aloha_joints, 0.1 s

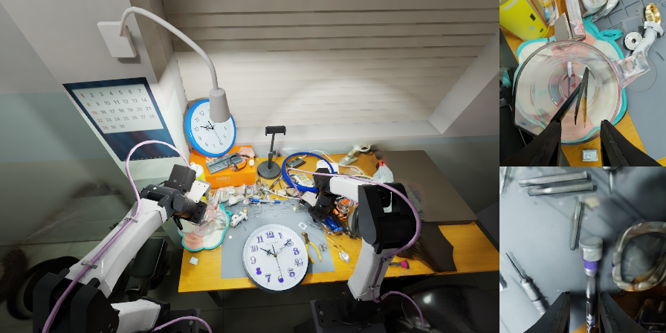R joints 2 111 66 -46 0 -36, 322 -277 13, -3 0 -100, 61 -79 -1, 18. L joints -18 79 64 -53 3 7, 297 181 168, 34 -16 -93, -43 -90 0, 27. Camera -66 27 822, 65 -4 -76, -6 -100 0
[-0.313, 1.386, 1.117, -0.920, 0.047, 0.120, 0.30, 0.028, 1.934, 1.147, -0.809, 0.002, -0.630, 0.21]

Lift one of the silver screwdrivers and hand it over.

[-0.309, 1.382, 1.127, -0.926, 0.048, 0.124, 0.31, 0.030, 1.952, 1.155, -0.799, 0.000, -0.628, 0.20]
